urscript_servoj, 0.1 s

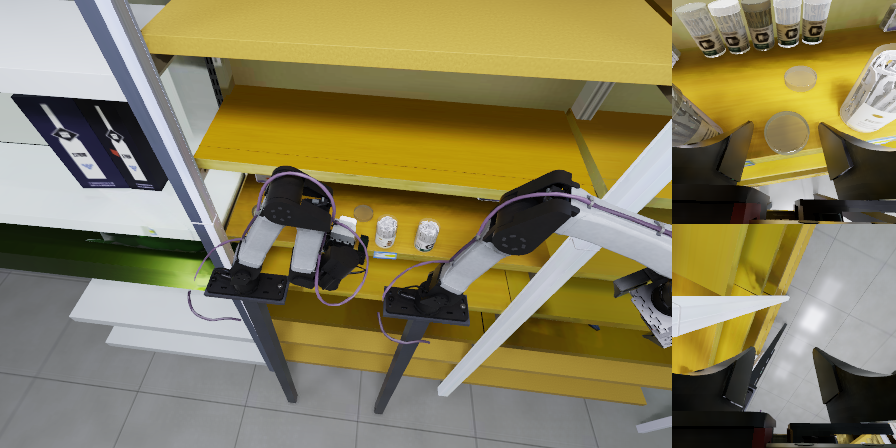R joints -106 102 95 -63 -26 -34, -51 -608 176, 34 -40 -85, -90 -42 -16, 78. L joints -86 116 15 75 -76 -23, 178 -8 23, 98 -15 -11, -16 -99 -5, 87. Camera -421 -54 841, 61 8 -79, 12 -99 0
servoj([-1.8516, 1.7869, 1.6516, -1.0993, -0.4499, -0.5948]) # right
rq_move(26) # right
servoj([-1.5007, 2.0309, 0.2660, 1.3091, -1.3251, -0.3953]) # left
rq_move(0) # left

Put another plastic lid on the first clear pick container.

servoj([-1.4925, 2.0684, 0.2668, 1.3646, -1.3241, -0.4017]) # left
